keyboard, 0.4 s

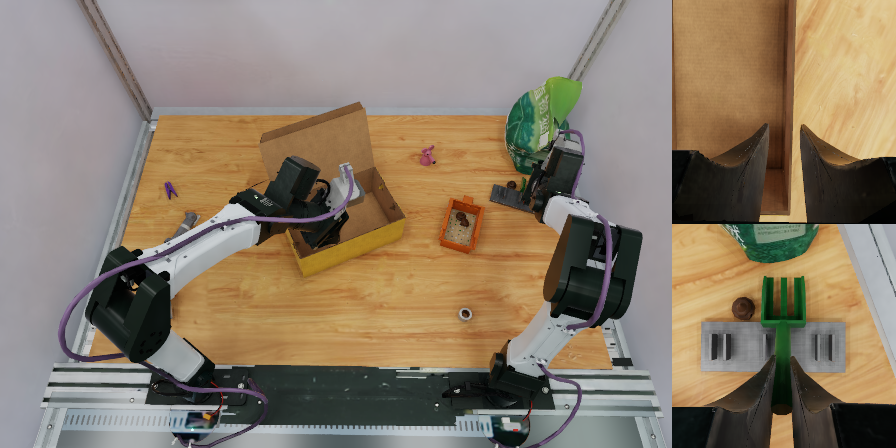R 463 889 596, 28 63 72, 93 1 -36, 13. L -14 823 450, 66 71 26, 41 -5 -91, 23. Camera 956, -1 87 50, 100 1 0

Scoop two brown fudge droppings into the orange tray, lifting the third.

R> a9 f1 w5 x13
